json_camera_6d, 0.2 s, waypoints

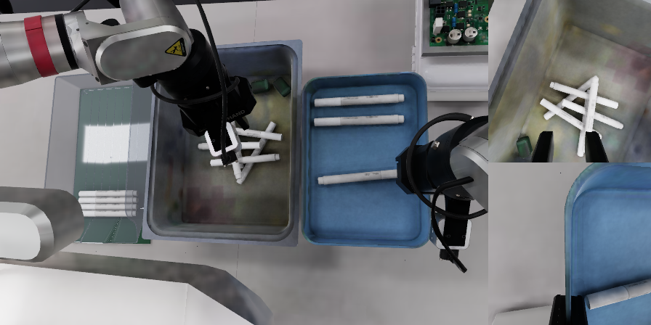R 269 17 658, 3 14 99, -100 -2 3, 2. L -20 -63 746, 38 46 80, -89 40 20, 26. Camera 856, -26 -14 -96
{"right": {"position": [0.269, 0.017, 0.658], "rotation": [-0.024, 0.989, -0.143, -0.999, -0.019, 0.032], "gripper": 0.002}, "left": {"position": [-0.020, -0.063, 0.746], "rotation": [0.235, 0.793, -0.562, -0.894, 0.403, 0.196], "gripper": 0.026}}

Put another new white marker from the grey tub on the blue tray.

{"right": {"position": [0.269, 0.017, 0.658], "rotation": [-0.023, 0.990, -0.141, -0.999, -0.018, 0.032], "gripper": 0.000}, "left": {"position": [-0.045, -0.076, 0.791], "rotation": [0.127, 0.840, -0.528, -0.938, 0.275, 0.211], "gripper": 0.028}}
